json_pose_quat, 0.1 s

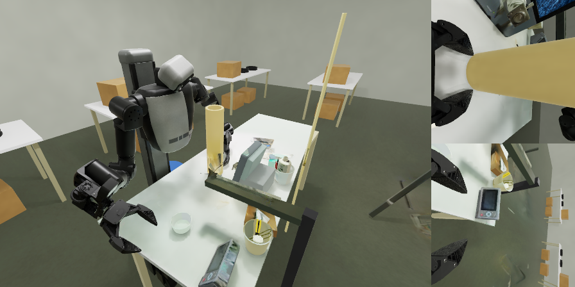R 387 -432 225, 77 32 -55, 39 -92 0, 92. L 133 260 20, 26 -86 -43, -96 -29 -1, 73. Camera 806 -623 807, -54 69 -48, 79 61 -1
{"right": {"position": [0.387, -0.432, 0.225], "rotation": [0.094, -0.864, -0.175, -0.463], "gripper": 0.092}, "left": {"position": [0.133, 0.260, 0.020], "rotation": [0.316, 0.678, -0.506, 0.429], "gripper": 0.073}}

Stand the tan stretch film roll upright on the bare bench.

{"left": {"position": [0.131, 0.265, 0.020], "rotation": [0.318, 0.680, -0.505, 0.427], "gripper": 0.092}}
